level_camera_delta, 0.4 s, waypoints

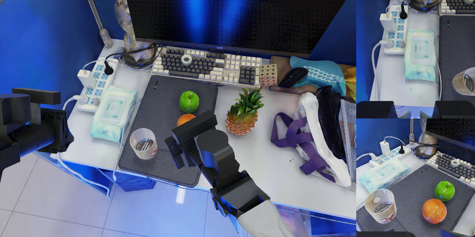R 11 580 244, -42 45 79, 87 -5 49, 74. L -308 556 243, 10 76 64, 99 -1 -15, 14. Camera 763, -2 88 48, 100 2 0

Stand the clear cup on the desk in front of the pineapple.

R371518483473481488499 L500500500500500500499
